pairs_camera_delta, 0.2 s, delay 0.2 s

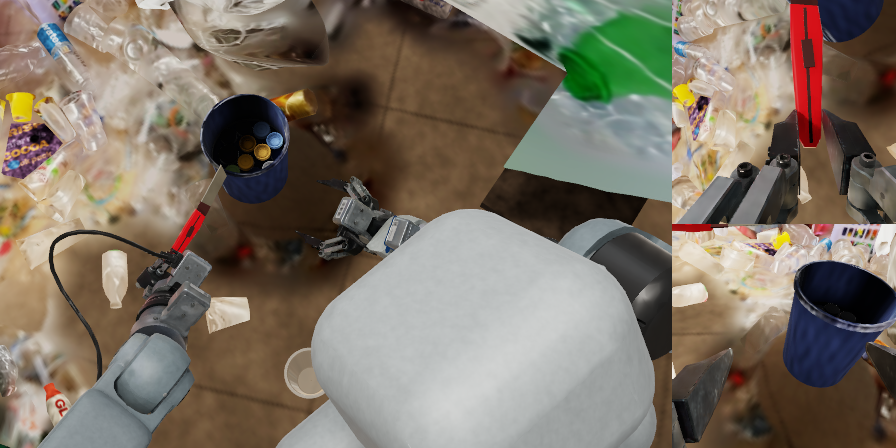R -43 -27 1321, -77 -28 58, 39 -92 8, 86. L -247 48 1288, -7 -46 88, 77 54 34, 16. Camera 1484, 0 -31 -95

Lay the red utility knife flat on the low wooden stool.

R: position x=-37 y=+68 z=-19 rotation rx=+15.3 ry=-7.0 rz=-19.2 grip=-19 | L: position x=+17 y=+36 z=+10 rotation rx=+3.6 ry=-3.5 rz=+25.8 grip=-16
